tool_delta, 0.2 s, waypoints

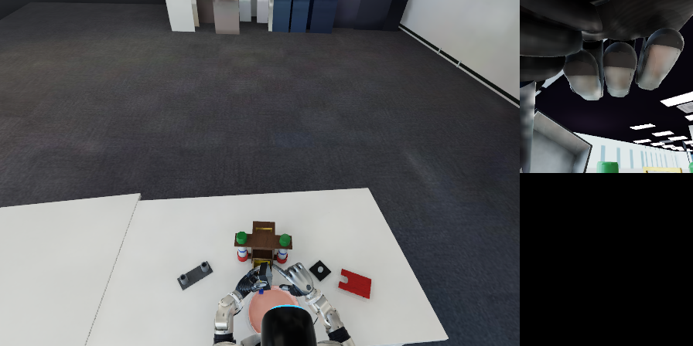R 91 928 392, -71 52 48, 33 84 -42, 72, tips -22 -51 126, -21 -144 122, -1 -82 78, 13 -84 73, 29 -89 66. L 47 958 394, 80 -59 14, 15 42 90, 65, tips 14 50 136, 13 131 135, 20 80 82, 32 83 75, 44 86 63. Camera 1125, 2 73 68, 100 -3 0

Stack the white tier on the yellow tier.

R500500500500501500504t500499500i500500500m500500500 L500497510504499500457t500500500r500500500
